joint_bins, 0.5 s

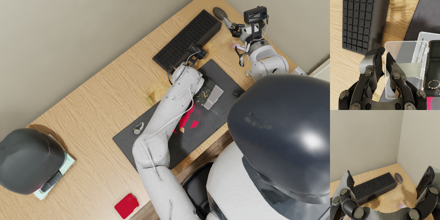R joints -88 -83 103 -138 -91 13 45, 450 -391 351, 93 -37 -4, -37 -93 0, 121. L joints 10 -100 7 -55 31 0 -44, 490 -191 82, 40 -39 -83, -91 -31 -29, 2. Camera 158 216 1197, 22 -19 -96, -66 -76 0

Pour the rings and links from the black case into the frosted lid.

128 128 128 128 128 128 128 255 131 116 126 142 135 129 127 0
